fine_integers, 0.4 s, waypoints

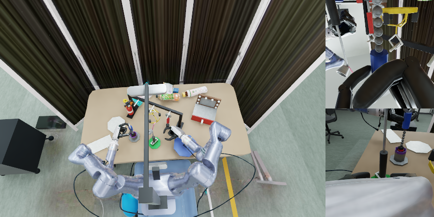R 323 -66 139, -15 92 -36, 99 16 2, 37, tips -11 91 131, -25 117 152, -27 73 96, -43 81 86, -57 79 69. L 379 171 182, 33 -93 17, 94 34 3, 23, tips 19 87 121, 44 105 142, 37 72 85, 53 78 76, 67 77 62. Camera -114 -38 1331, 48 -2 -88, -6 -100 -1
32310,-6638,13900,-13252,-15788,-9251,3708,-1120,9113,13144,-2478,11669,15155,-2692,7258,9636,-4333,8084,8627,-5669,7908,6937,37935,17055,18166,8661,11885,-9911,2325,1875,8724,12073,4357,10532,14194,3721,7197,8549,5304,7832,7635,6690,7685,6231

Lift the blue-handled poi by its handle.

32319,-6632,13908,-13266,-15778,-9251,4419,-1118,9120,13133,-2476,11622,15144,-2692,7258,9636,-4331,8084,8620,-5669,7908,6937,37912,17128,16110,8676,11901,-9895,0,1888,8710,12102,4356,10523,14190,3720,7197,8549,5304,7832,7634,6690,7685,6231
